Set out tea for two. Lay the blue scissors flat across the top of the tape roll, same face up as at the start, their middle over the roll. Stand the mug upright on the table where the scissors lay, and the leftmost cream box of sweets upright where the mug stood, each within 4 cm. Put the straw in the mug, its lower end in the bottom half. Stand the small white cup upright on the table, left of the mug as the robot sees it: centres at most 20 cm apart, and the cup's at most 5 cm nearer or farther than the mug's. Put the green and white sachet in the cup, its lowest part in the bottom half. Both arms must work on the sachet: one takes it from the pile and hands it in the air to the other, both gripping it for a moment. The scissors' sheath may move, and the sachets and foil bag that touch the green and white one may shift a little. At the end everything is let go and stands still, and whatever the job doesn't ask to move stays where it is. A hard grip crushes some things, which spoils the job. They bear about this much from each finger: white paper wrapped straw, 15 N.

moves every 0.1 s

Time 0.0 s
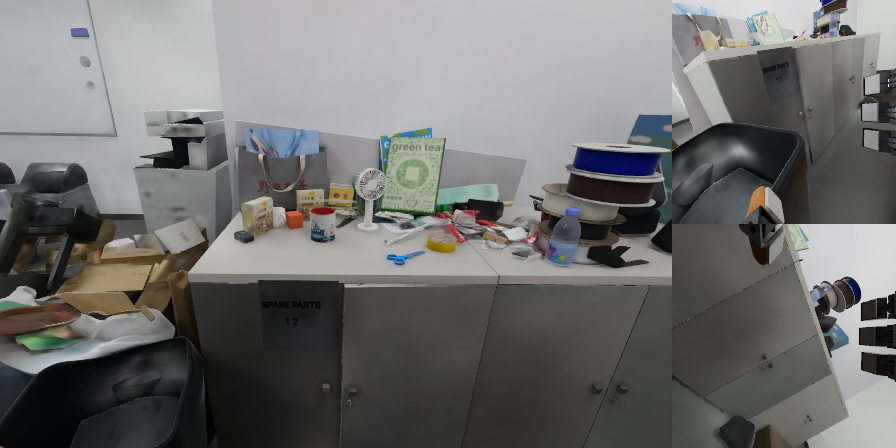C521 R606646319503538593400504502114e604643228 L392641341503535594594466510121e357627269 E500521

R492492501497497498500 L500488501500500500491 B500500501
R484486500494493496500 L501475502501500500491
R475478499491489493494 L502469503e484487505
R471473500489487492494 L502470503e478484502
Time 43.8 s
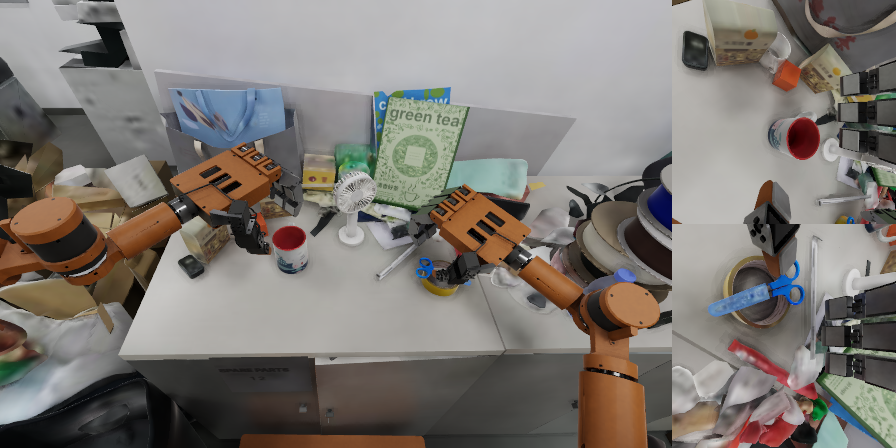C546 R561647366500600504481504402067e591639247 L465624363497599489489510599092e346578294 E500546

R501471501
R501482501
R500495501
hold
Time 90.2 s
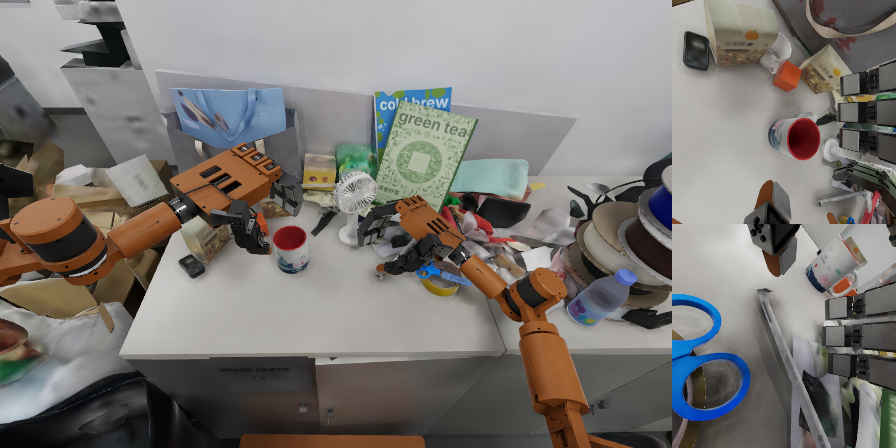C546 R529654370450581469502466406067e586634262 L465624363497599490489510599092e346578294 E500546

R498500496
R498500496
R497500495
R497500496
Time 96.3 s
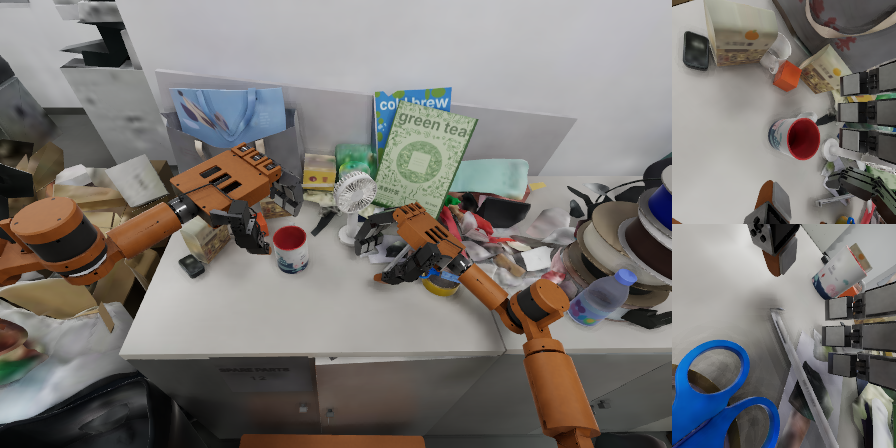C546 R527654364450581469503465406067e589637255 L465624363497599490489510599092e346578294 E500546

R497502497
R496501497
R495500497
R495500497
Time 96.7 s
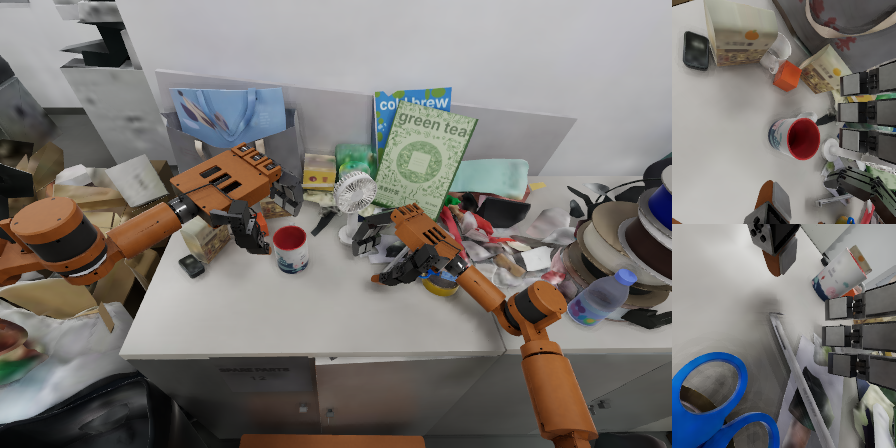C546 R525654363450581469503466406067e588637254 L465624363497599490489510599092e346578294 E500546

R496500497
R495500497
R495499497
R496499496
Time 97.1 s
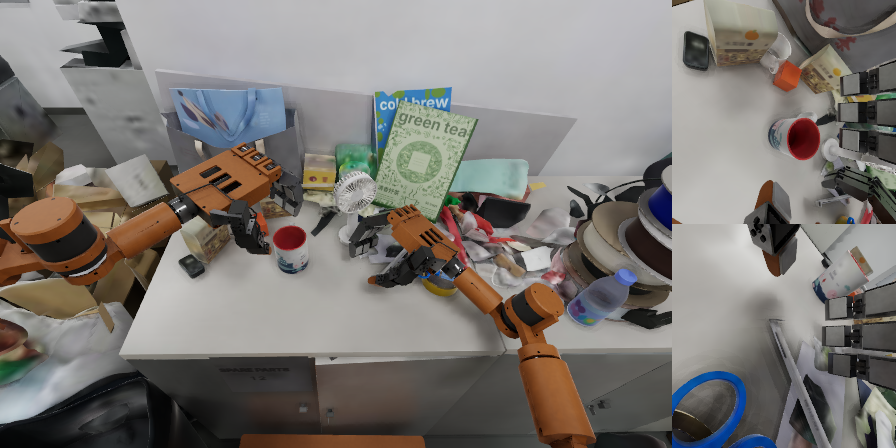C546 R523654362450581469503466406067e587638253 L465624363497599490489510599092e346578294 E500546

R497500498
R497500498
R497499498
R497500498
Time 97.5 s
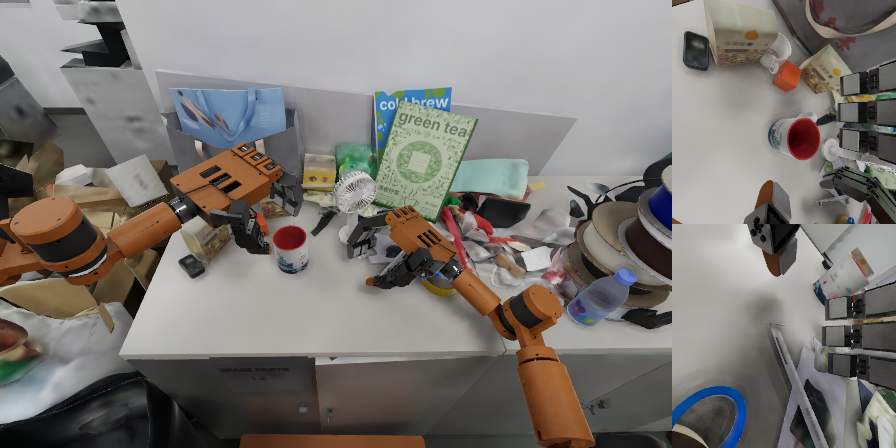C546 R522654361450581469503466406067e586638252 L465624363497599490489510599092e346578294 E500546

R497500498
R497500498
R498500498
R498499498
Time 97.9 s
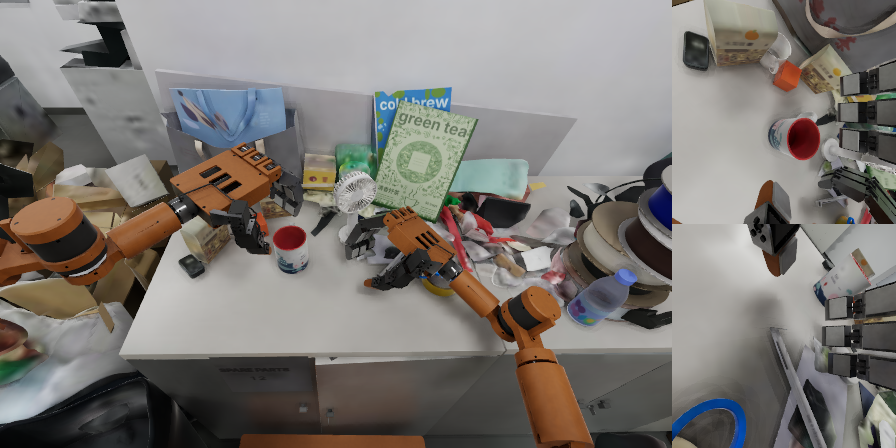C546 R521654360450581469502466406067e586638251 L465624363497599490489510599092e346578294 E500546

R498499498
R498500499
R498500499
R498499498
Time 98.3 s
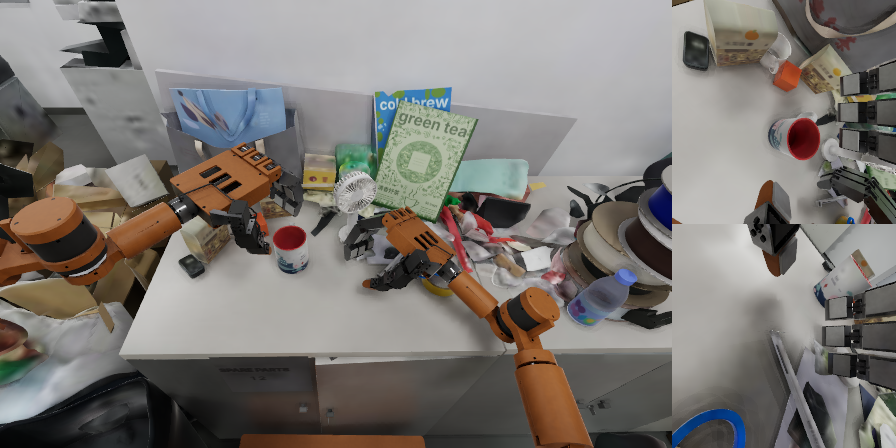C546 R520654360450581469502466406067e586638250 L465624363497599490489510599092e346578294 E500546

R498500498
hold
R499500499e505501498
R498500499e505501498
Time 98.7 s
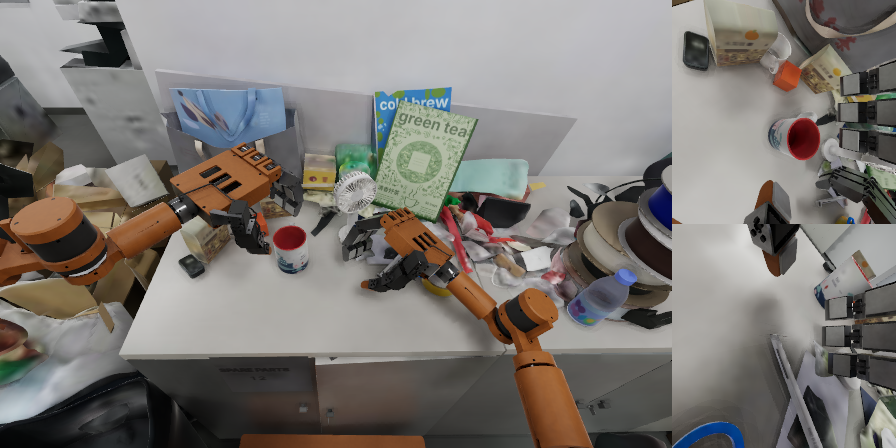C546 R519654359450581469503466406067e586638250 L465624363497599490489510599092e346578294 E500546

R499500499
R499499499
R498499498
hold
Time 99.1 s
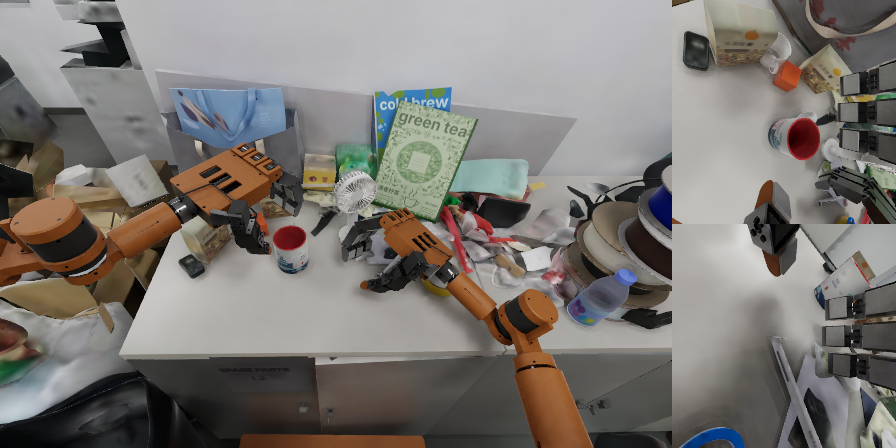C546 R519654358450581469502466406067e586638249 L465624363497599490489510599092e346578294 E500546

hold
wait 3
R502497502
R504495504
R508497507
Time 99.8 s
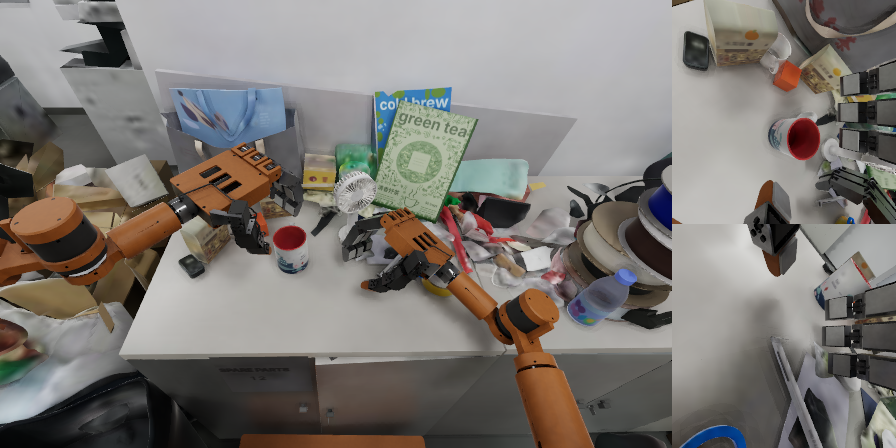C546 R519654358450581468503465406067e586638249 L465624363497599490489510599092e346578294 E500546

R511500509
R508500506
R505501503
R504503503
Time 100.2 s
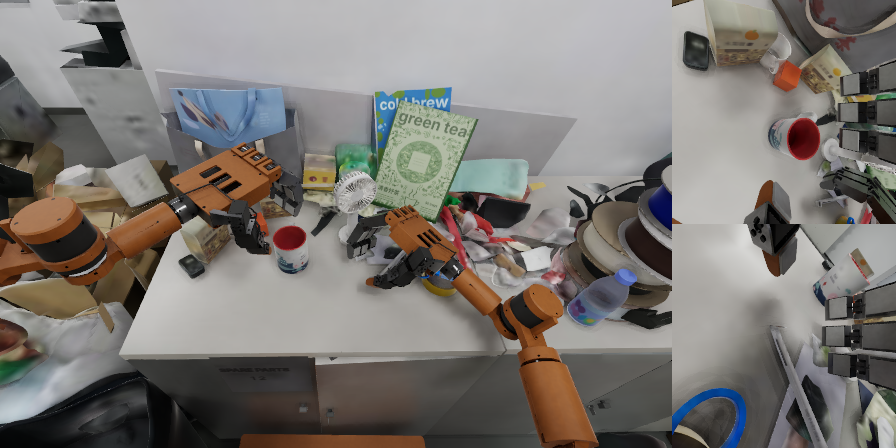C546 R522654361450581468503465406067e588638251 L465624363497599490489510599092e346578294 E500546

R502503501
R498502498
R496501497
R495501497
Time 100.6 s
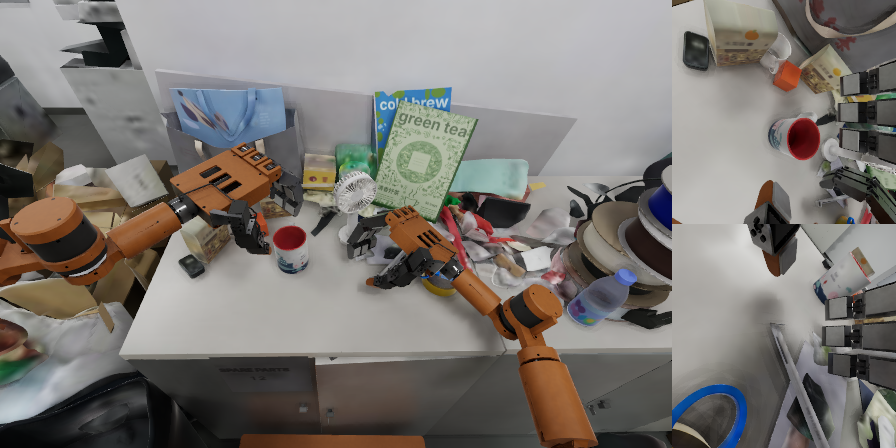C546 R522654361450581469503466406067e588638252 L465624363497599490489510599092e346578294 E500546

R495501496
R495500496
R496500497
R496499497
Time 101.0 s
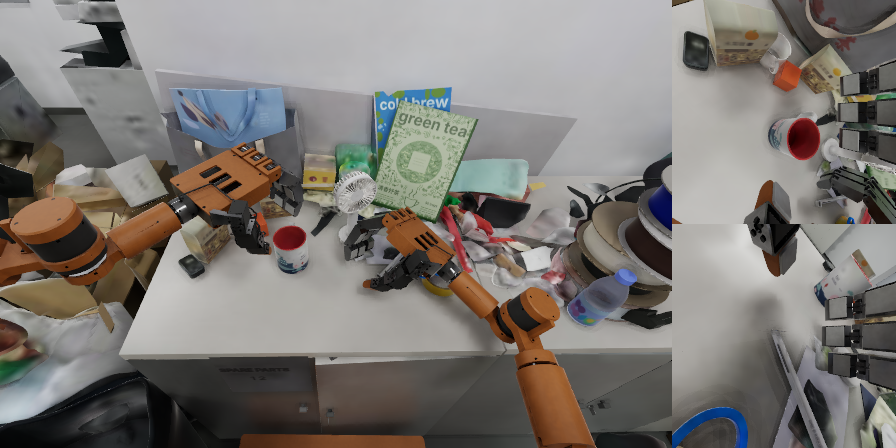C546 R520654360450581469503466406067e587638250 L465624363497599490489510599092e346578294 E500546

R495499496
R495499496
R495500496
R495500496
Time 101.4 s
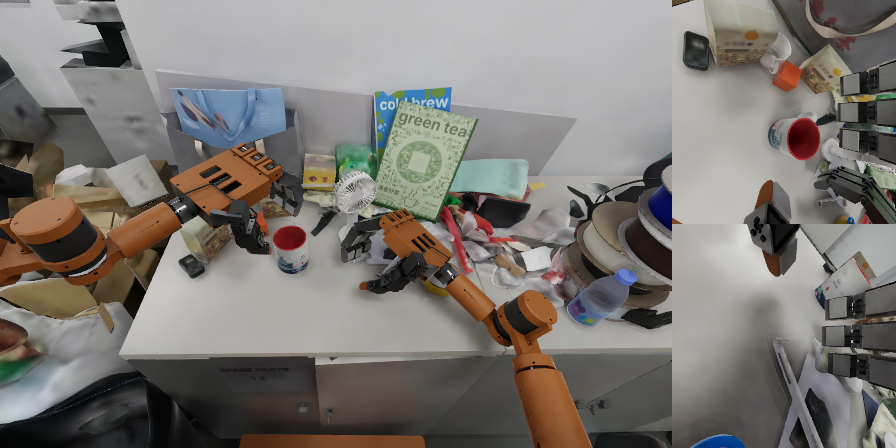C546 R518654358450581469503466406067e586638249 L465624363497599490489510599092e346578294 E500546

R497500498
R497500498
R496500497
R497500497
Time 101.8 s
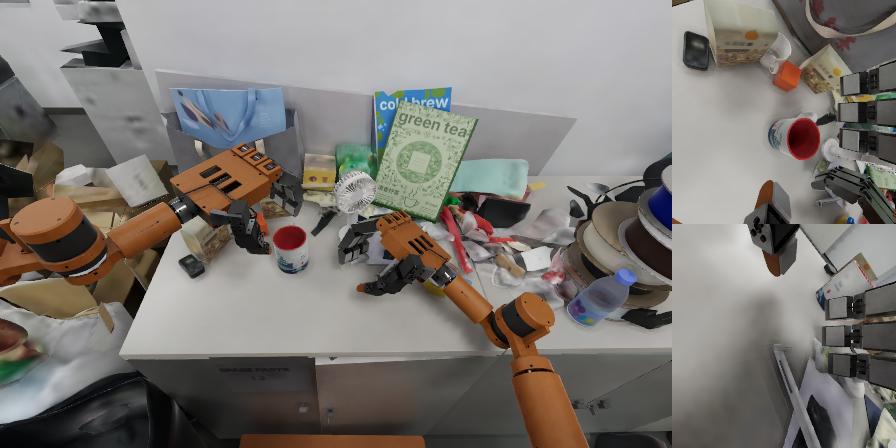C546 R517654357450581469503466406067e585638248 L465624363497599490489510599092e346578294 E500546

R497500498
R497499498
R497500497e504501497
R497500498e505501497
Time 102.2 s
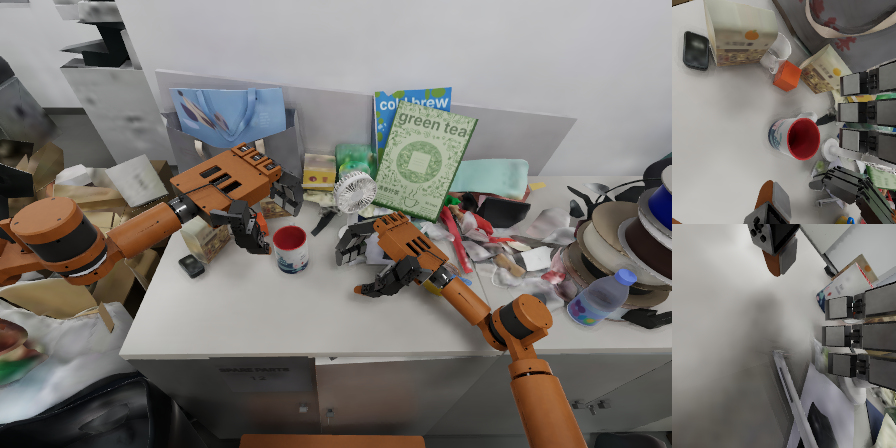C546 R515654356450581469503466406067e585638247 L465624363497599490489510599092e346578294 E500546

R498500499
R498500498
R498500498
R498500498
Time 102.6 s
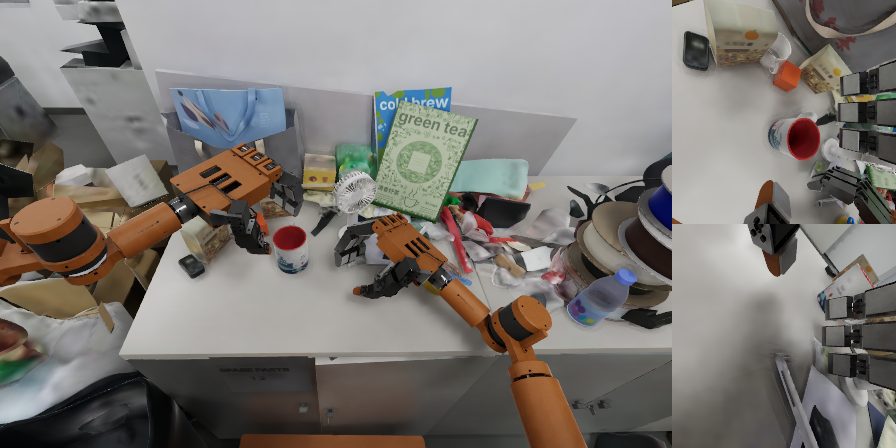C546 R514654355450581469503466406067e585639246 L465624363497599490489510599092e346578294 E500546

R498500498
hold
R499500499
R498499499
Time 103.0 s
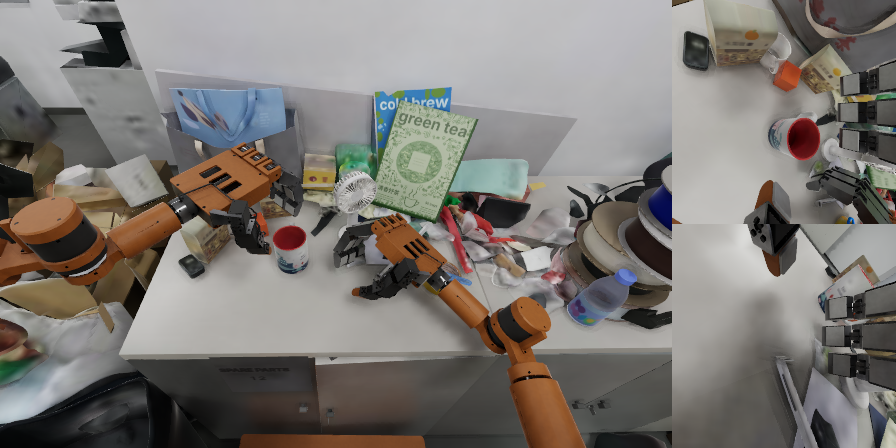C546 R514654354450581469503466406067e585639245 L465624363497599490489510599092e346578294 E500546

R498499499
R498500498
R498500498
R498500498e505501498
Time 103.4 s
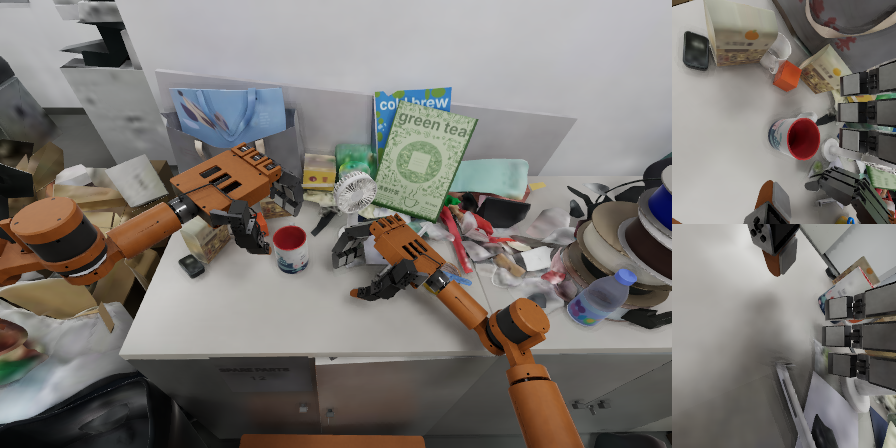C546 R513654354450581469503466406067e585639245 L465624363497599490489510599092e346578294 E500546

Re506501499
hold
hold
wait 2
R498495501500503500500
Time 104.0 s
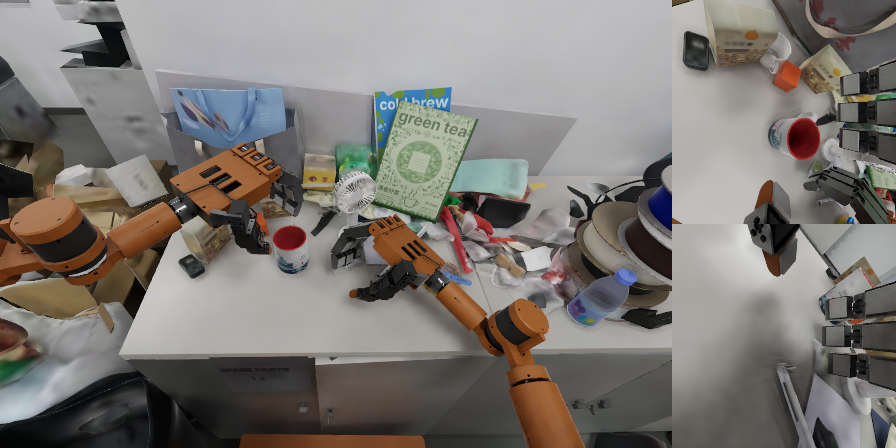C546 R513654354450581469502466406067e585639244 L465624363497599490489510599092e346578294 E500546

R498491502500504500500
R500493502500509500500
R502497501500515500500
R504500501499517500500
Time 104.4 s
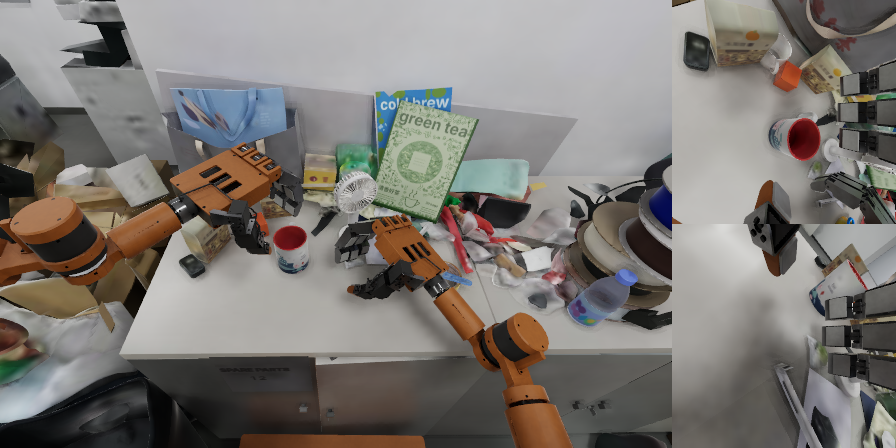C546 R513652354446582478486466407067e580638235 L465624363497599490489510599092e346578294 E500546

R504503500499516501500e481493470
R502504500500511501500e491496482
R500504500499506501500
R499504500
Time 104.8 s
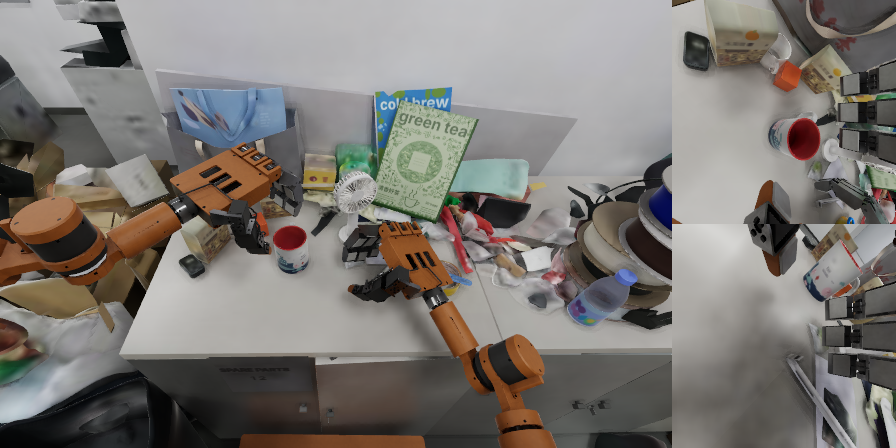C546 R514654355444581486473466410067e575636228 L465624363497599490489510599092e346578294 E500546

R499504500
R500503500e509503501
Re512504501
R504500501500498501500
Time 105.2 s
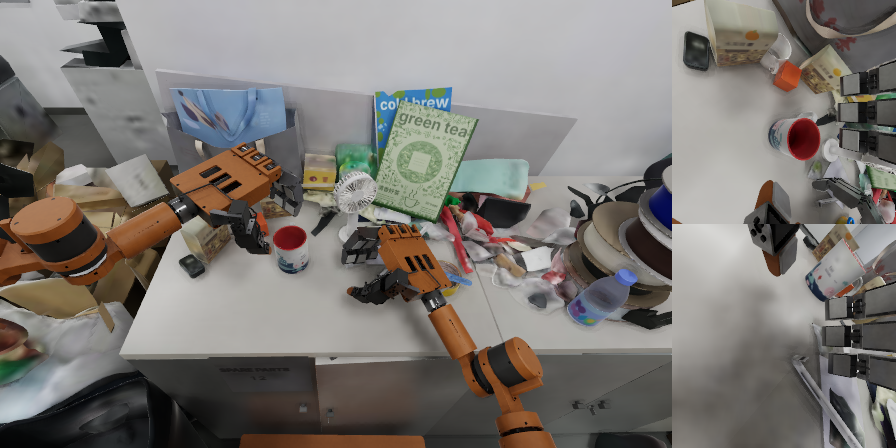C546 R514655355443581485474465410067e577637228 L465624363497599490489510599092e346578294 E500546

R507501501500496500500
R509501502500496499500
R510500502500495499500
R511500503500495500500e527506513
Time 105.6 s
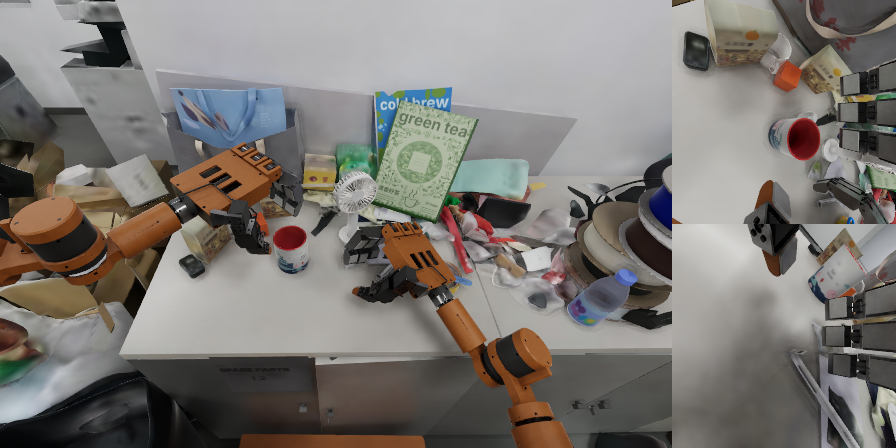C546 R517655355444580481481465409067e585639232 L465624363497599490489510599092e346578294 E500546

R510501503501495500500
R508501502501496499500
R507500502500497499500
R507500502500496500500
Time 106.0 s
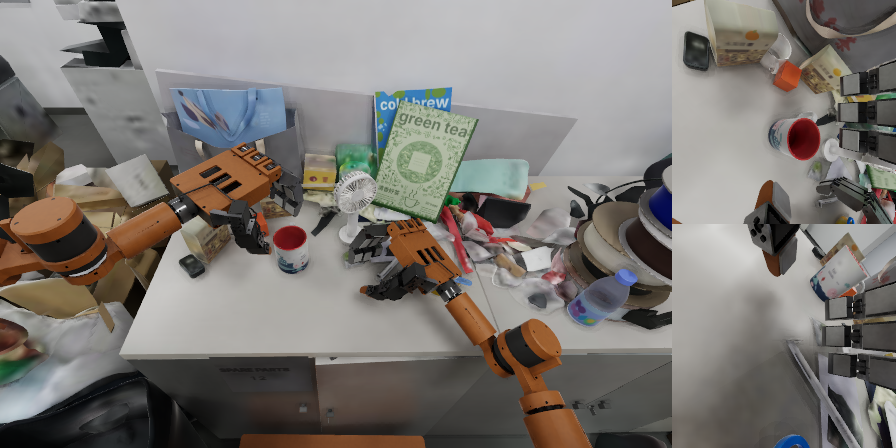C546 R520655356445581478486465407067e592640236 L465624363497599490489510599092e346578294 E500546

R507500503500496500500
R505499502
R505500501500498499500
R505500501500497500500
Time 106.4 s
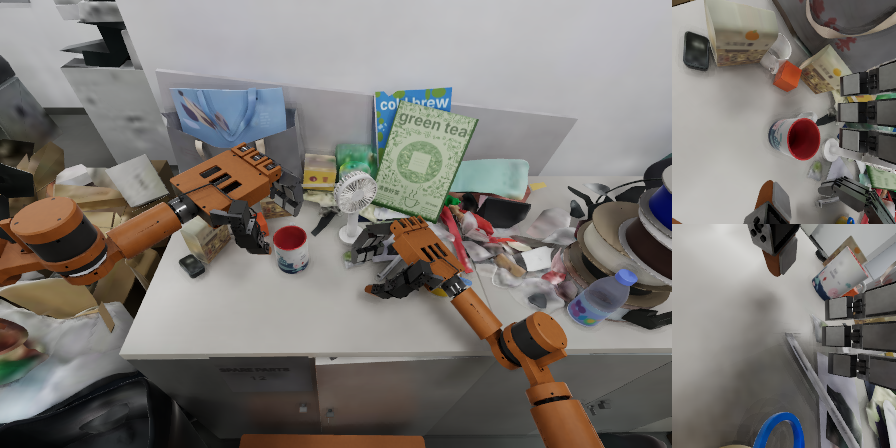C546 R523655356446581476490465407067e596641239 L465624363497599490489510599092e346578294 E500546

R505500502
R504500502500498500500
R503500501
R503500501501498499500
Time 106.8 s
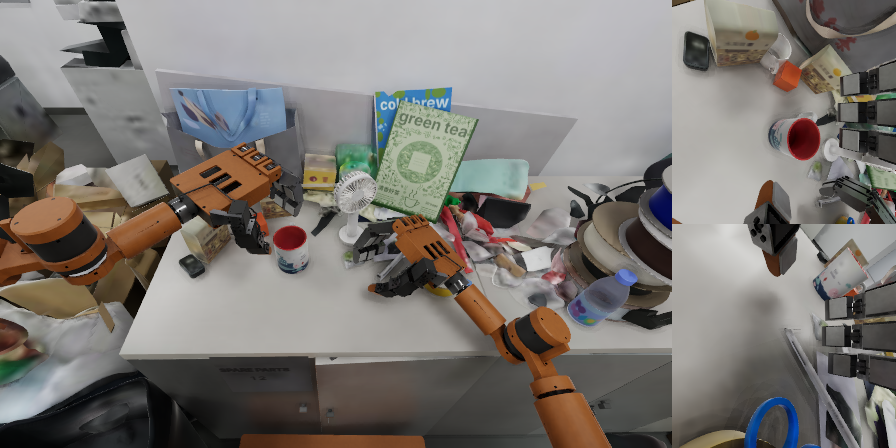C546 R524655357447581474492465407067e598641242 L465624363497599490489510599092e346578294 E500546

R503500501
R502500501500499500500
R502499501500499501500
R502499501500498500500
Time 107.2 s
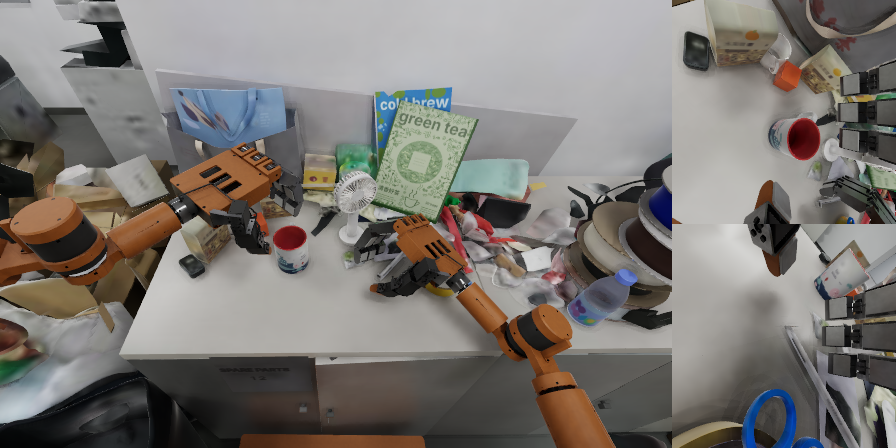C546 R525655357448581473494465406067e600641243 L465624363497599490489510599092e346578294 E500546

R502500501
R503500501
R502500501500499500500
R502500501
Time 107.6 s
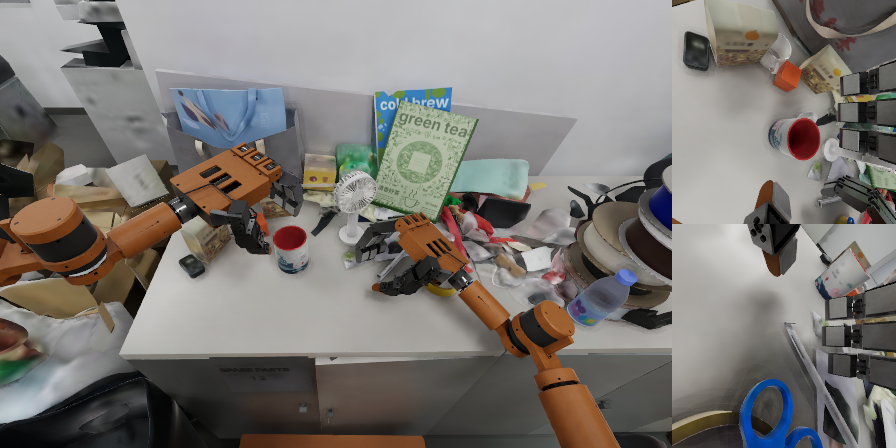C546 R526655358448581472496465406067e601640244 L465624363497599490489510599092e346578294 E500546

R503499501500498500500
R503500501
R503500501
R502500501500499500500
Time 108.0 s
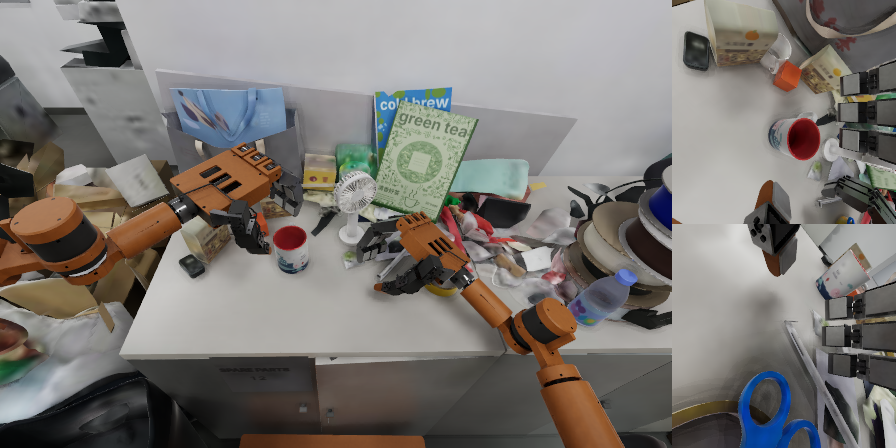C546 R527655358449581471498465406067e602640246 L465624363497599490489510599092e346578294 E500546

hold
hold
hold
hold
R502500502500498500500
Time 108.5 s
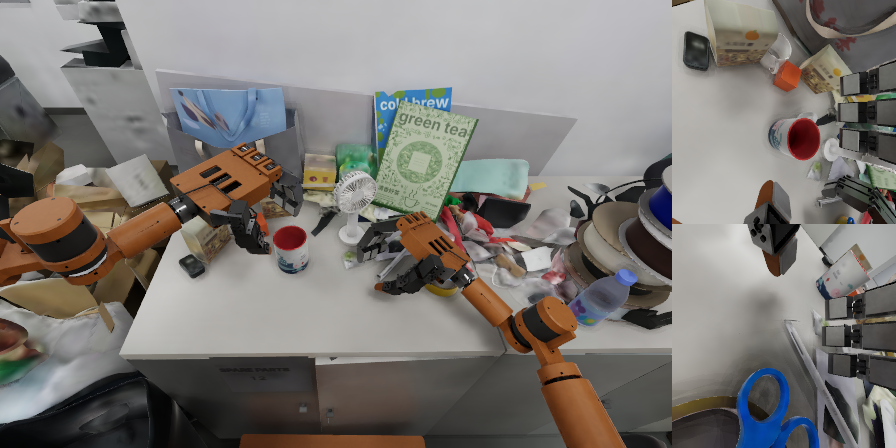C546 R527655358449581471499465406067e603640247 L465624363497599490489510599092e346578294 E500546

R504500504
R506500506500497500500
R506500506500496500500
R504500504
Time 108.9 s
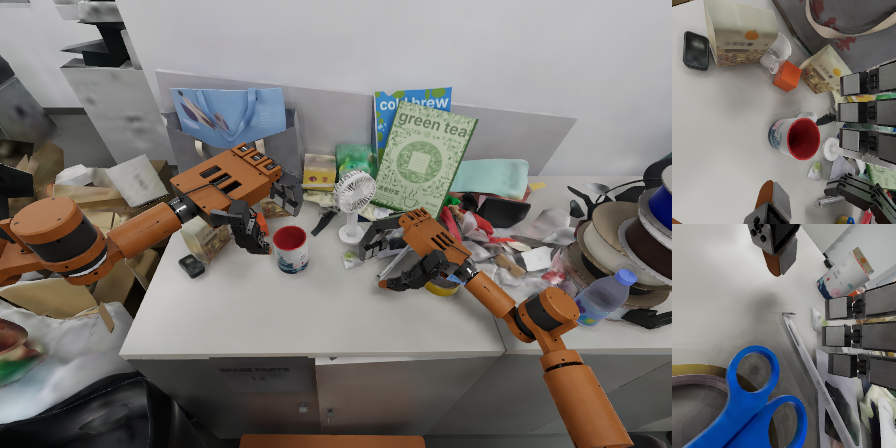C546 R529655360450581469503465406067e605639252 L465624363497599490489510599092e346578294 E500546

R504500504500498500500
R504499504
R504499504500498500500
R504500504500497500500
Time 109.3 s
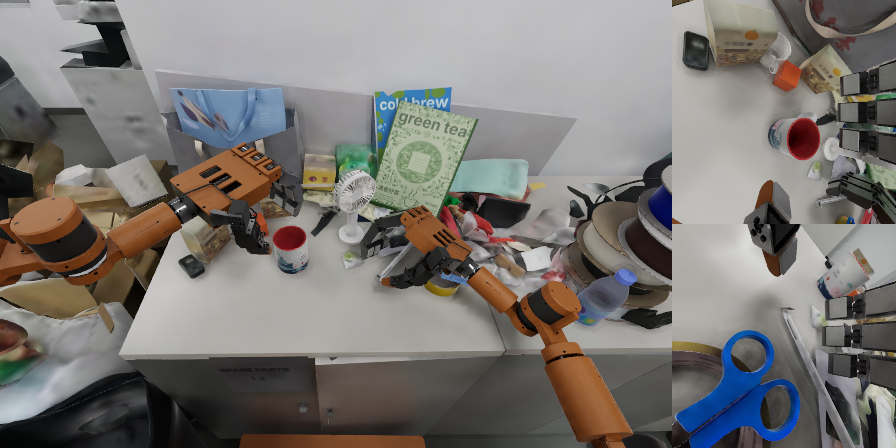C546 R531655362451581467506465406067e606638255 L465624363497599490489510599092e346578294 E500546

R504500504
R503500503500498500500
R503500503
R503500503500498500500
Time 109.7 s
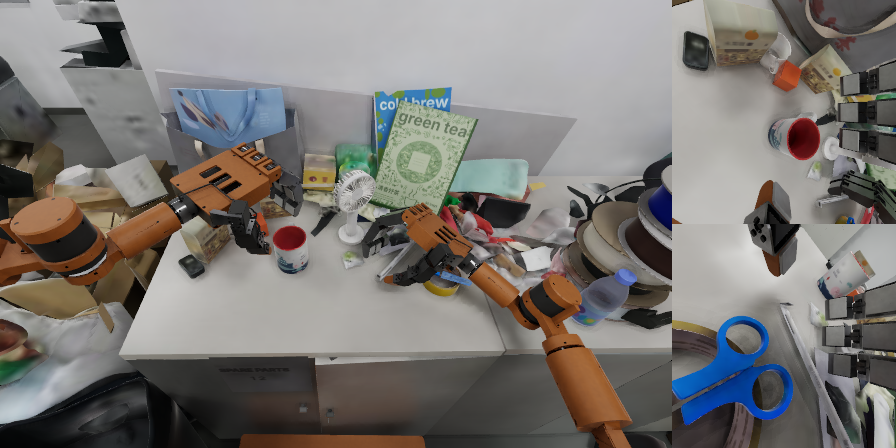C546 R532655363452580465508465407067e607638258 L465624363497599490489510599092e346578294 E500546

R503500502
R502499502
R502500502500499500500
R502500502
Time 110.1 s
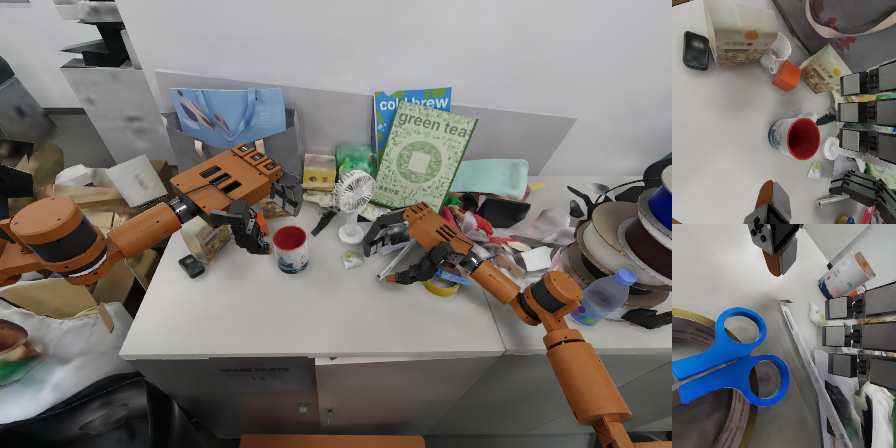C546 R533655364452580465510465407067e608637260 L465624363497599490489510599092e346578294 E500546

R502500502500499500500
hold
R501500501500499500500
R502500502
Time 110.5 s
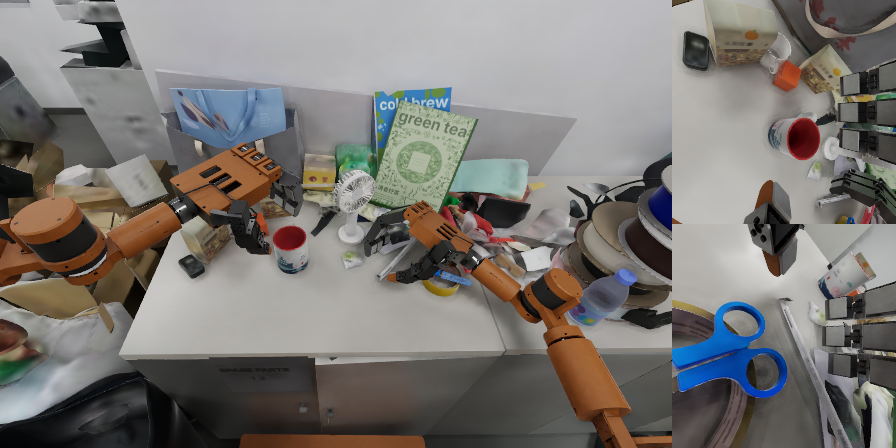C546 R534655365453580464511465407067e608636262 L465624363497599490489510599092e346578294 E500546

R502500502500499500500
R502500502501498499500
R502500502
R501499501
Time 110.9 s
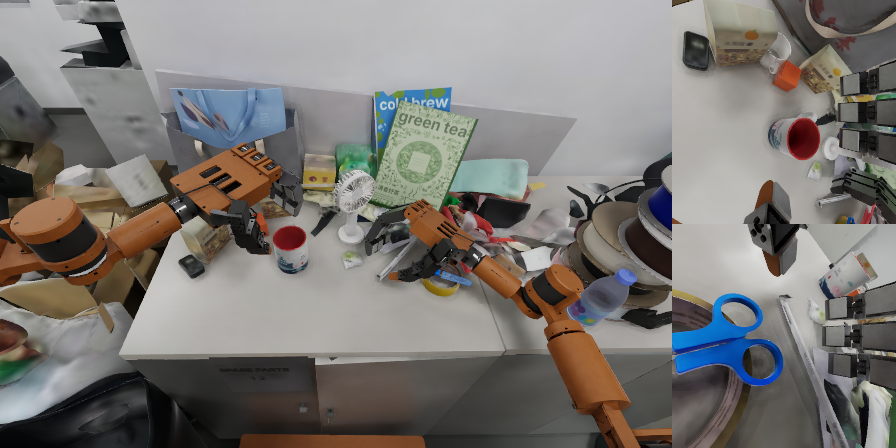C546 R535655365454581464512466407067e609636264 L465624363497599490489510599092e346578294 E500546

R501499501500499500500
hold
hold
hold
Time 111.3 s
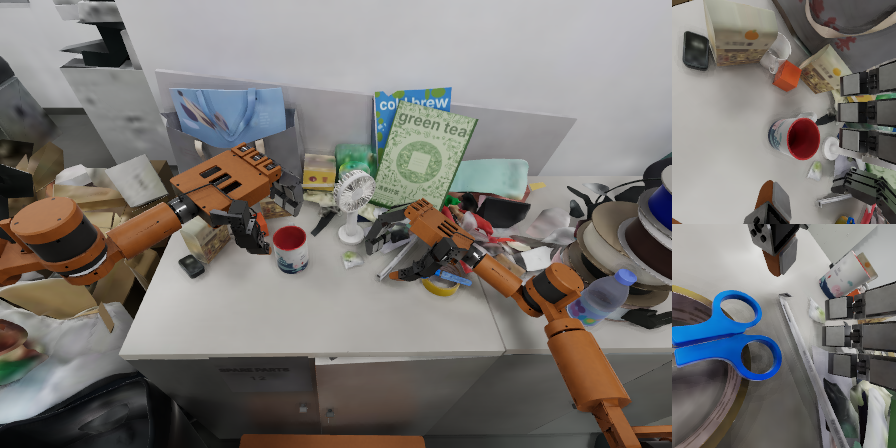C546 R535655366454581464513466407067e609635264 L465624363497599490489510599092e346578294 E500546

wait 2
R500501501
hold
R500501501500502500500
R499501501500503500500
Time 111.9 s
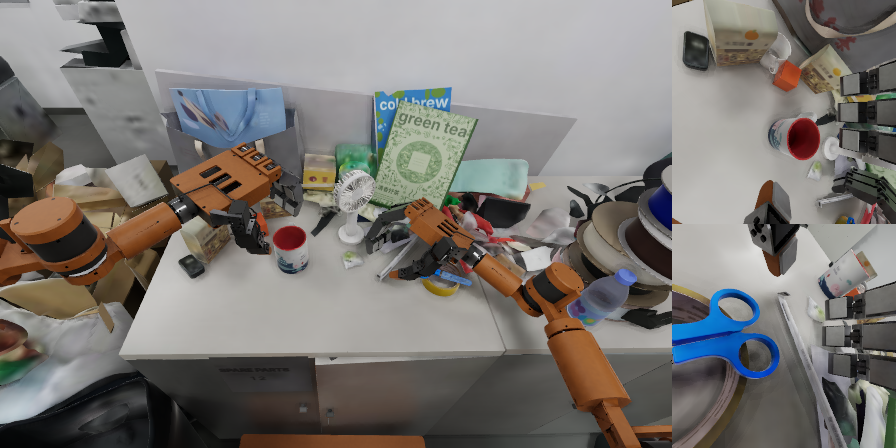C546 R535655366454581465512466407067e609635264 L465624363497599490489510599092e346578294 E500546

R499501501499504501500
R499501502500505500500
R499500502500505500500
R499500502500504500500
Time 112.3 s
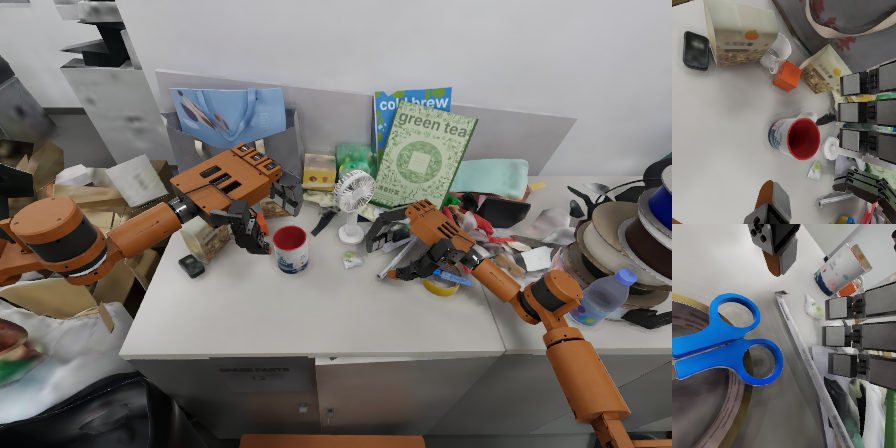C546 R534655367451581467506466406067e607637260 L465624363497599490489510599092e346578294 E500546

R498501503500505500500
R498501503500506500500
R499497501500503500500
R500494500
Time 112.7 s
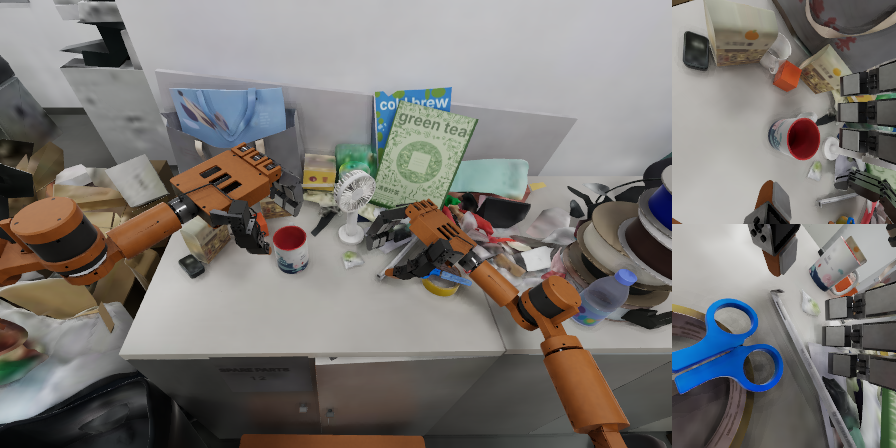C546 R534654368450581471500466406067e606638257 L465624363497599490489510599092e346578294 E500546

R496488496
R491483492
R489489492500499500500
R489498493
